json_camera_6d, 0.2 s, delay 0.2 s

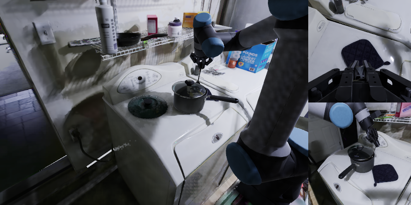R 274 -214 906, 25 48 84, 85 31 -42, 12. Camera 567, 1 -82 -58
{"arm": {"position": [0.274, -0.214, 0.906], "rotation": [0.463, -0.823, 0.328, 0.851, 0.311, -0.423], "gripper": 0.012}}

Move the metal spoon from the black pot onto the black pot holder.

{"arm": {"position": [0.287, -0.274, 0.892], "rotation": [0.529, -0.784, 0.324, 0.818, 0.371, -0.439], "gripper": 0.000}}
